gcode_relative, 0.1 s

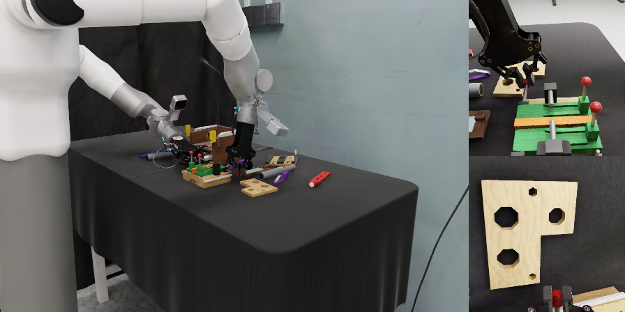R 448 -184 41, -27 -3 -96, -96 2 27, 10. L 410 -48 47, -1 -95 -31, -100 1 0, 16. Camera -209 -975 360, 61 75 -26, 77 -63 -1

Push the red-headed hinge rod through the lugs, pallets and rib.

T1 G91 G1 X-0.3 Y0.8 Z0.0 A0.0 B0.0 C0.0 S0.0
T2 G91 G1 X0.0 Y0.0 Z0.0 A0.0 B0.0 C0.0 S0.0
